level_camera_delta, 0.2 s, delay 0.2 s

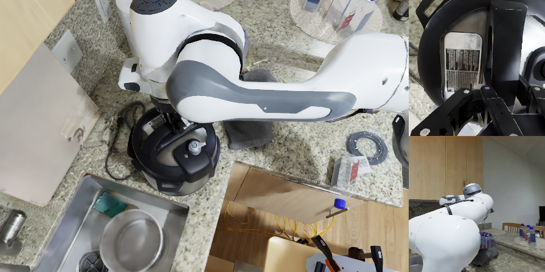R -74 581 322, -2 100 -2, 65 0 -76, 30. Camera 1014, 1 89 45, 100 -1 0

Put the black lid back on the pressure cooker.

R499502499501500499532
